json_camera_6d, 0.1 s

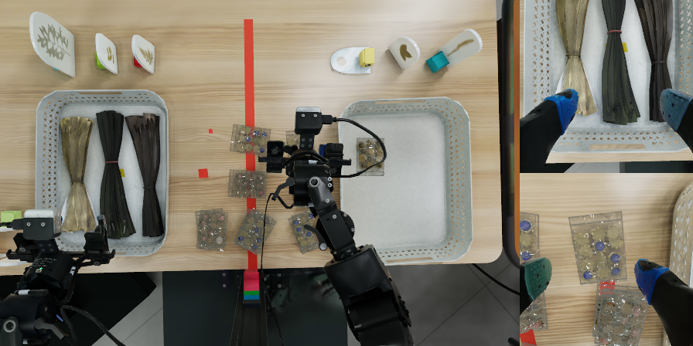R 84 -50 798, 3 -33 94, 100 3 -2, 68. L -316 83 697, -1 -58 82, 100 0 1, 69. Camera 855, 1 0 -100
{"right": {"position": [0.084, -0.050, 0.798], "rotation": [0.025, -0.942, -0.333, 0.999, 0.034, -0.019], "gripper": 0.068}, "left": {"position": [-0.316, 0.083, 0.697], "rotation": [0.001, -0.818, -0.575, 1.000, -0.004, 0.008], "gripper": 0.069}}

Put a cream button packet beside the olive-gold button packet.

{"right": {"position": [0.084, -0.048, 0.802], "rotation": [0.036, -0.945, -0.326, 0.999, 0.041, -0.008], "gripper": 0.070}, "left": {"position": [-0.316, 0.083, 0.697], "rotation": [0.001, -0.819, -0.574, 1.000, -0.004, 0.007], "gripper": 0.070}}
